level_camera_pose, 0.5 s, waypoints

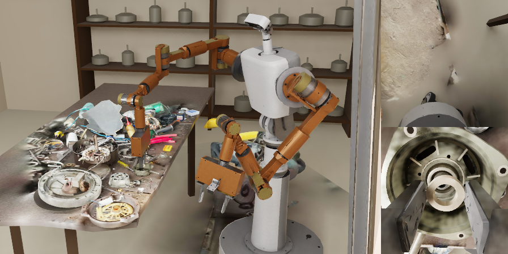R -209 786 1693, 1 100 0, 14 0 99, 24. L 76 771 1326, -24 97 -10, -84 -16 51, 84. Camera 832, 0 34 94, 100 0 0
R448697673501600500514500599024 L519693581476597490416484551084

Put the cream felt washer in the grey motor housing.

R448698673500600500514500599021
